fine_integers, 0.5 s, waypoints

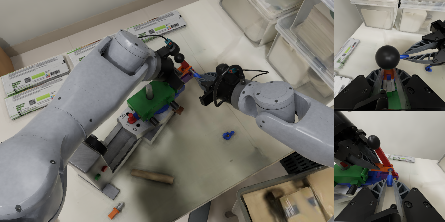R 471 -269 140, 85 20 -49, 23 -97 0, 12. L 511 -216 143, 15 -61 -78, -97 -23 -1, 22. Camera 117 23 809, 41 -21 -89, -47 -89 0
47148,-26861,14048,-26008,-3039,-15146,1225,51132,-21603,14267,20616,-16364,7298,2173

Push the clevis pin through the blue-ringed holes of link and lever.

47133,-26812,14285,-25939,-3060,-15148,0,51216,-21478,14195,20776,-16445,7225,3392
